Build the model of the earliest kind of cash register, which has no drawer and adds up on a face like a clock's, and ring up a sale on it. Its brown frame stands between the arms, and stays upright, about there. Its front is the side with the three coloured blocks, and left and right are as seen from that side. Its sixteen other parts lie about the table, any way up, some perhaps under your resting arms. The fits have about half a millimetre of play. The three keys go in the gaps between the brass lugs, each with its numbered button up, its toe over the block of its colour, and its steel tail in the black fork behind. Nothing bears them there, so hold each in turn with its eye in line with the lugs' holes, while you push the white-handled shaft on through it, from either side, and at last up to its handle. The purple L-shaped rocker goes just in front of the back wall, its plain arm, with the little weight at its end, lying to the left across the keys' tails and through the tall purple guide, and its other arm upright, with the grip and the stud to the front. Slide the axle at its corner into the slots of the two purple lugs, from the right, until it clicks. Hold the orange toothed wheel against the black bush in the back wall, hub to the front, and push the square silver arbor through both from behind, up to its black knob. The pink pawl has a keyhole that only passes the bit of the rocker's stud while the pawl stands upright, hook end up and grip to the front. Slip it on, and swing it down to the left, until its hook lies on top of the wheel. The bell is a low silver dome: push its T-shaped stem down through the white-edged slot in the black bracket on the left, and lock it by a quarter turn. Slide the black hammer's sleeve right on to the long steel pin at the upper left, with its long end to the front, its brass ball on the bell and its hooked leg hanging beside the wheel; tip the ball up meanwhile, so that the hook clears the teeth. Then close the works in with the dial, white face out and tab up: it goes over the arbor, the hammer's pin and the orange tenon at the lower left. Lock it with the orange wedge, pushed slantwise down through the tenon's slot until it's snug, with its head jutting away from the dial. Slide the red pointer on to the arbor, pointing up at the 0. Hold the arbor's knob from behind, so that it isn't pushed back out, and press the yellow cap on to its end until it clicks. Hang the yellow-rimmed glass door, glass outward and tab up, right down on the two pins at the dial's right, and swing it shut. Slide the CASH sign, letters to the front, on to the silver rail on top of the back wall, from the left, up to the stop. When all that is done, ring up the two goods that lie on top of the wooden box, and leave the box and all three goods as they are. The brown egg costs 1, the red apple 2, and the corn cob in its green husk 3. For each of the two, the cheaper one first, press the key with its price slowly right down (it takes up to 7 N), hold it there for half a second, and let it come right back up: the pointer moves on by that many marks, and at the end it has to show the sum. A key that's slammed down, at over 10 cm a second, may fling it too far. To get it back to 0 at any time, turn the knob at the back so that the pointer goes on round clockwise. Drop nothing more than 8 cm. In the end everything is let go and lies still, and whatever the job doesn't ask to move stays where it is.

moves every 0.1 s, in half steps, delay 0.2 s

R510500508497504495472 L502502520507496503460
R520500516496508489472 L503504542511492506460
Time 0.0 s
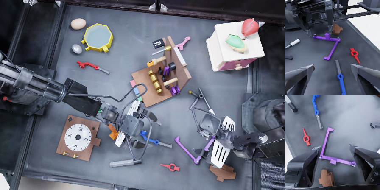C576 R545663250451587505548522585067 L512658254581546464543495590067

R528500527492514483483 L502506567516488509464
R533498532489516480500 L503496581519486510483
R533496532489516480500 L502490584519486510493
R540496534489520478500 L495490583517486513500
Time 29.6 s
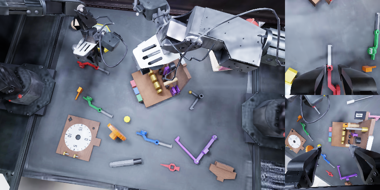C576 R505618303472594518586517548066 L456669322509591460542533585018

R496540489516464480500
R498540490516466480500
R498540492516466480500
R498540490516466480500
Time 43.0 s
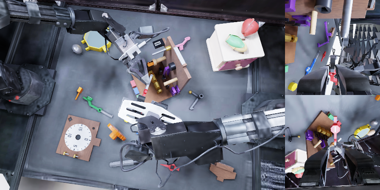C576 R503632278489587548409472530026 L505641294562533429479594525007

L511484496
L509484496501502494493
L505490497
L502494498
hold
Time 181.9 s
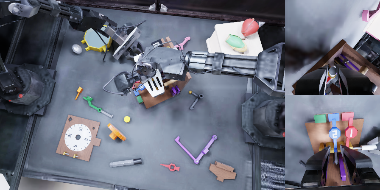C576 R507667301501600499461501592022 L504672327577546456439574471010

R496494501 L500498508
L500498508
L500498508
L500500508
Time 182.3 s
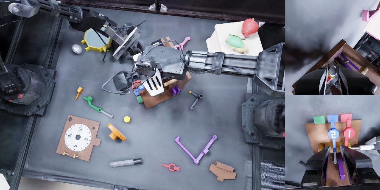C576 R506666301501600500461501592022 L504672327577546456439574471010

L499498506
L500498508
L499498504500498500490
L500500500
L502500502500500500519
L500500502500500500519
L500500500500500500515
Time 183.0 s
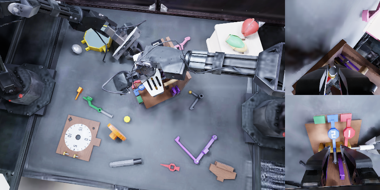C576 R506666301501600500461501592022 L504672327577546456439574471011

L497510505
L497512507
L497512505
L497512503
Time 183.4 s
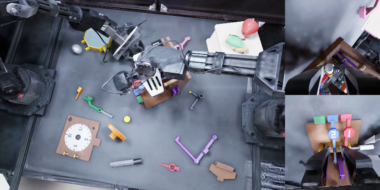C576 R506666301501600500461501592022 L504670326577545455440575471027

L497510503
L498510502
L498508502
L498506502
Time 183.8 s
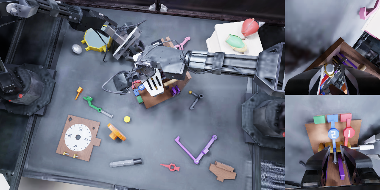C576 R506666301501600500461501592022 L504671326577546456440574471027

L499504504
hold
hold
hold
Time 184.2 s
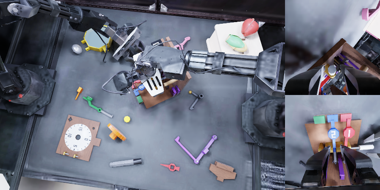C576 R506666301501600500461501592022 L504672326577546456439574471027

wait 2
R487492499 L493494506
R475484499500504498500 L484486512
R463480498498506498500 L467472519
R458484495498508498500 L457458520
R458486493493508504500 L446444514503504497500
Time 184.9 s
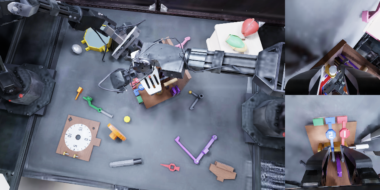C576 R503662302499600500462500593022 L502672328577546456439573470027

R457486491490508508500 L440438505508506498500
R468492493490508508500 L451450498506506499500
R473494498488510511500 L443460494508506498500
R469494500486510513500 L428472491510510498500
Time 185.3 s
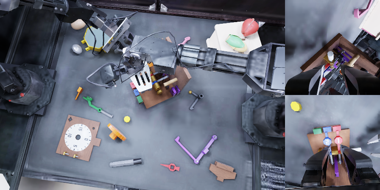C576 R495657302495600497466501594022 L494663331576546455439574473027

R466492505485512516500 L417470494512510497500
R479498507490508508500 L444480496510508498500
R477498505488508511540 L442484488510508498490
R472496502485510514540 L432486478510512498490
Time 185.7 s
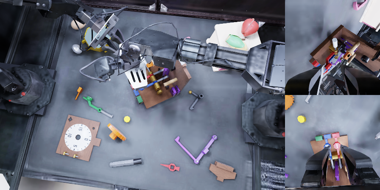C576 R490654301486599491471505596022 L483658330575548454439576479027

R466492503483510518531 L418482479510512498494
R477500505488508511512 L442488488506506501500
R474500504488508511500 L445492481508508500500
R470494502486508513500 L434494471508510500500
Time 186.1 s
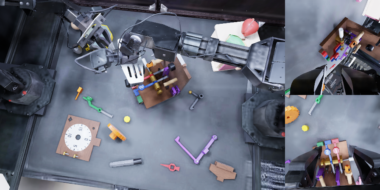C576 R485651302476596485476510597065 L472655328573550453438578486018

R464490506485510517500 L421492468508512500500
R477498505488508511500 L444496477506508501500
R480500504491506508500 L445500473507508503500
R482504502491506508500 L436504461507512505500
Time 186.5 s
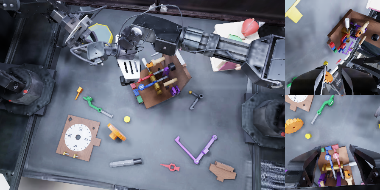C576 R481647302467592480479514597067 L461653324570552452438578494018

R480500502491506508500 L431504458507512505500
R488506503493504504500 L432510451506516507500
R493510504 L431512445506518507500
R497512503 L445512453506516507500
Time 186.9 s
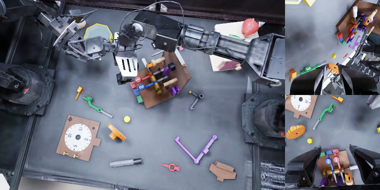C576 R478646302462589477481517597067 L451653319566556450436577501018

R498512500 L447516452504518509500
R498514502 L445522446505522513500
R499514504 L461518459502516510500
R498510502 L462520459504520511500
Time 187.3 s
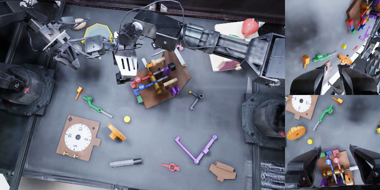C576 R477646303461589476482518597067 L441654311558561446433574511018

R498504502 L464522457505524513500
L469518462503520512500
L474520467505522515500
L475522471506524517500
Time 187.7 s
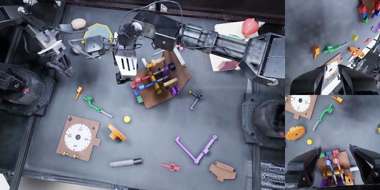C576 R477647303462589476482519597067 L435657305548567443431569522018

L480520472505522515500
L485518477507522513500
L488518484511522512500
L491516486511522512500
